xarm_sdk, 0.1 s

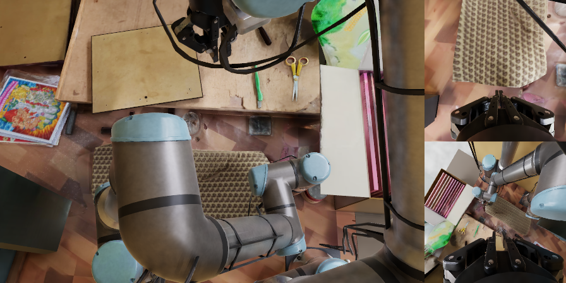R 368 31 574, -1 0 -100, -52 85 0, 18. L 259 -177 -41, -1 8 -100, 100 8 -1, 4. Camera 80 3 976, 31 7 -95, 8 -100 -4
right.set_servo_cartesian([368.3, 31.4, 573.6, 179.9, -0.3, -148.6])
right.set_gripper_position(174)
left.set_servo_cartesian([259.4, -176.7, -41.1, -179.7, -4.8, 94.8])
left.set_gripper_position(38)

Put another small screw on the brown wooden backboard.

right.set_servo_cartesian([368.3, 31.4, 573.5, 179.9, -0.3, -148.7])
right.set_gripper_position(173)
left.set_servo_cartesian([261.4, -166.9, -20.1, -179.7, -4.8, 98.8])
left.set_gripper_position(1)
